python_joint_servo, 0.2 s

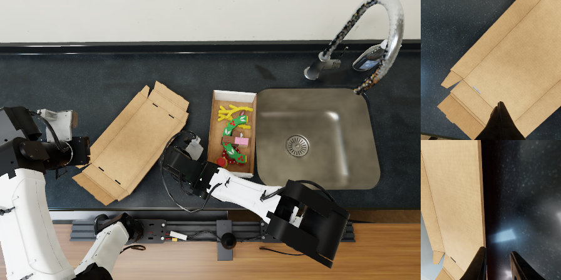R joints 62 104 55 2 4 95, 226 146 57, 38 57 -73, -42 -59 -69, 21. L joints 29 69 67 -69 9 24, 230 347 191, 34 2 -94, 5 -100 0, 0. Camera 90 1 780, 26 1 -96, 0 -100 -1
right.servo_j([1.082, 1.807, 0.957, 0.042, 0.064, 1.653])
right.gripper.move(0.021)
left.servo_j([0.511, 1.202, 1.165, -1.211, 0.156, 0.427])
left.gripper.move(0.000)

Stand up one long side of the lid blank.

right.servo_j([1.096, 1.881, 1.012, 0.065, 0.105, 1.667])
right.gripper.move(0.020)
left.servo_j([0.511, 1.201, 1.167, -1.211, 0.155, 0.427])
